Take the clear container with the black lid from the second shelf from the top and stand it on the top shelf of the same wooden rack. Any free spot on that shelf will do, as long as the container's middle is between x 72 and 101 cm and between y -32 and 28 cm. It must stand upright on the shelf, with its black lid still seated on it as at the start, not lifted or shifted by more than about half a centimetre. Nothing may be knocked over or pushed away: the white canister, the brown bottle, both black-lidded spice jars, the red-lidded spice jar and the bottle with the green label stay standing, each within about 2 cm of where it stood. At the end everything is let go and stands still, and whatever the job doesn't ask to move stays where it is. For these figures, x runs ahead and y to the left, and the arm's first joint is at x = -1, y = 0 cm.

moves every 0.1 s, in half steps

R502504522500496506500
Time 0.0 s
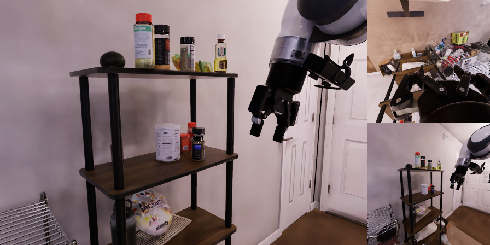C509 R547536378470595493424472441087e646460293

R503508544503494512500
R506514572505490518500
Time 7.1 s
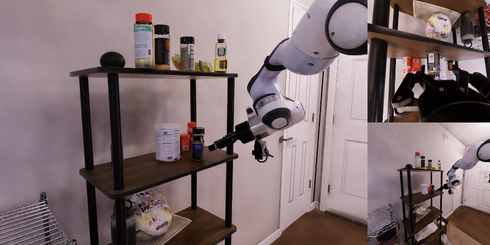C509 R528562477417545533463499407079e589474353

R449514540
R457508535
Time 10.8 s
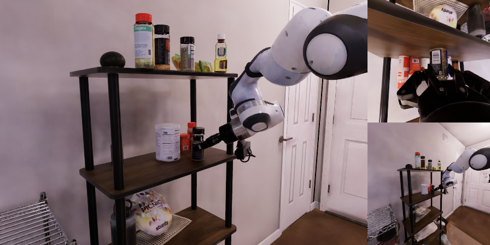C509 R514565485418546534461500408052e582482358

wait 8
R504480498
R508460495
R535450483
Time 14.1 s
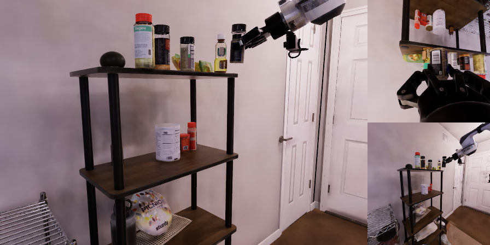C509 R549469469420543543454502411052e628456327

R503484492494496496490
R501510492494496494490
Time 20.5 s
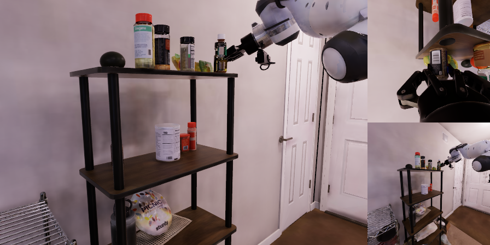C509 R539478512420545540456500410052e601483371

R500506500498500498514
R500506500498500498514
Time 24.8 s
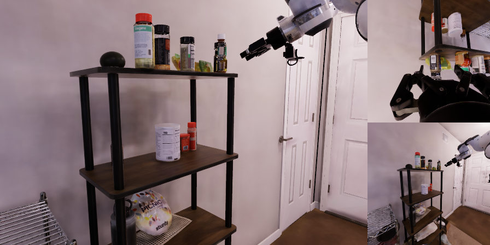C509 R562475501421546540455500411087e609469357

hold
hold
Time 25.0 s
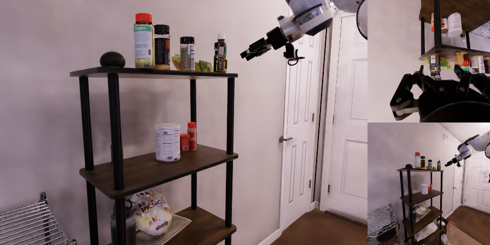C509 R562475501420546540455500411087e609468356

hold
hold
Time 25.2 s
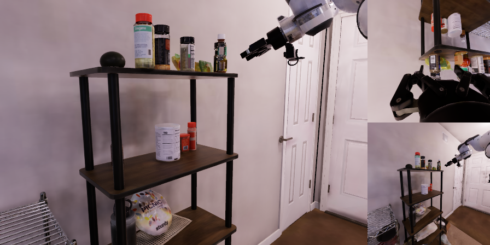C509 R562475501420546540455500411087e609468356

hold
hold
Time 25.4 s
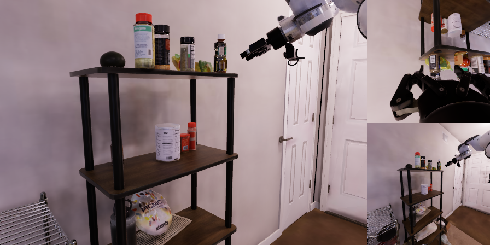C509 R562475501420546540455500411087e609468356

done
